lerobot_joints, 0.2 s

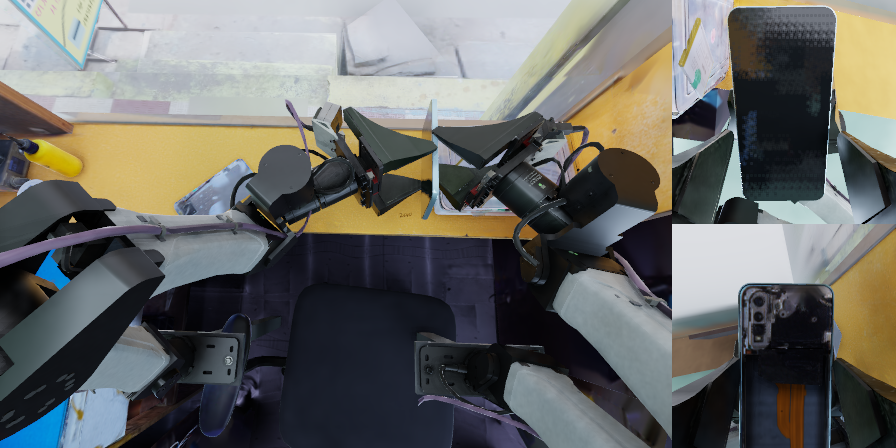R joints -10 75 20 38 -49 81, 313 -150 160, 74 64 -20, -20 -7 -98, 75. L joints -41 107 36 68 20 -100, 287 -117 165, 49 -87 -4, 19 6 98, 86. Camera 108 -19 578, 22 3 -97, 4 -100 -2
{"right_j1.pos": -10.1, "right_j2.pos": 75.3, "right_j3.pos": 19.7, "right_j4.pos": 38.4, "right_j5.pos": -49.2, "right_j6.pos": 81.0, "right_grip.pos": 86, "left_j1.pos": -40.6, "left_j2.pos": 106.7, "left_j3.pos": 36.3, "left_j4.pos": 68.1, "left_j5.pos": 20.0, "left_j6.pos": -100.4, "left_grip.pos": 99}

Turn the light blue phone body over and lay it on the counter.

{"right_j1.pos": -10.7, "right_j2.pos": 74.7, "right_j3.pos": 20.8, "right_j4.pos": 30.6, "right_j5.pos": -43.2, "right_j6.pos": 75.6, "right_grip.pos": 39, "left_j1.pos": -35.4, "left_j2.pos": 101.4, "left_j3.pos": 32.2, "left_j4.pos": 61.4, "left_j5.pos": 22.3, "left_j6.pos": -97.1, "left_grip.pos": 100}
